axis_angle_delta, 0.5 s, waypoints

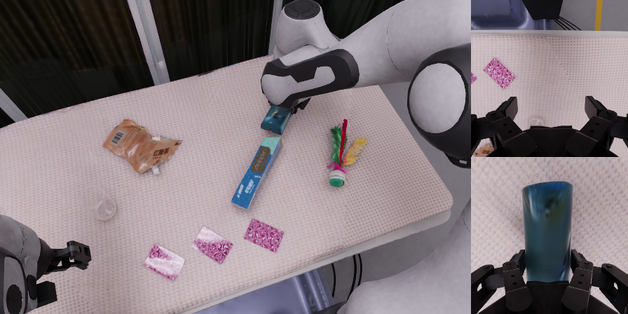R 582 -305 57, 0 0 -100, -74 -68 0, 54. L 300 275 220, 0 0 -100, 0 100 0, 85. Camera 98 13 893, 41 -15 -90, -35 -94 0

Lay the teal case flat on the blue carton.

right position: -5.5 4.8 5.0; rotation: 0.01 0.01 1.00 38.0; gripper: 1.4
left position: 0.0 0.0 0.0; gripper: 8.5
